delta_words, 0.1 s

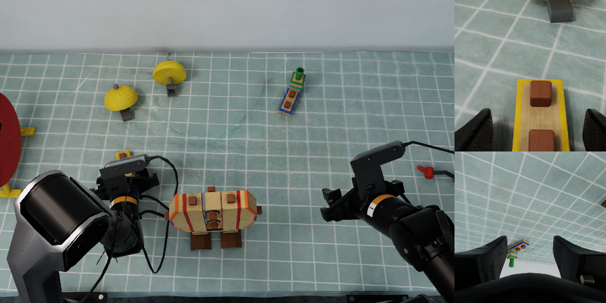R 211 700 231, -20 82 54, -94 0 -35, 54. L -234 834 327, -21 50 84, 97 0 25, 56. Camera 852, 0 92 40, 100 0 0

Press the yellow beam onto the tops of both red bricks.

R tipaway 0 open 1 L close 40
